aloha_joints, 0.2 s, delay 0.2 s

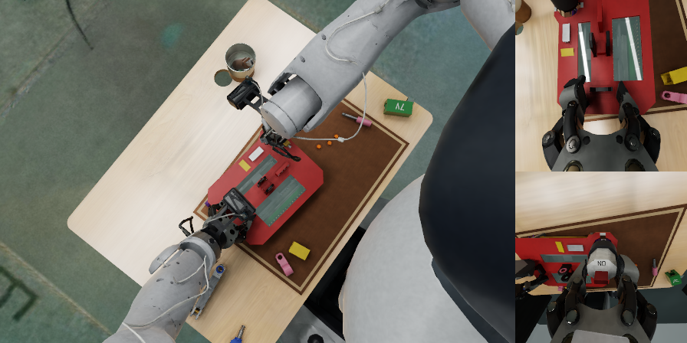R joints -4 -62 -37 -93 64 49 -2, 353 -137 124, 13 -1 -99, -13 -99 0, 50. L joints 16 -71 55 -65 39 -7 31, 307 53 80, -3 -75 -66, -99 13 -11, 50. Camera 224 105 1109, 10 -14 -98, -80 -60 0
[0.279, -1.245, 0.968, -1.138, 0.688, -0.121, 0.544, 0.41, -0.064, -1.087, -0.651, -1.622, 1.112, 0.861, -0.031, 0.41]

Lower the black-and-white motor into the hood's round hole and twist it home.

[0.279, -1.245, 0.968, -1.138, 0.688, -0.121, 0.544, 0.41, -0.062, -1.082, -0.657, -1.623, 1.098, 0.847, -0.036, 0.07]
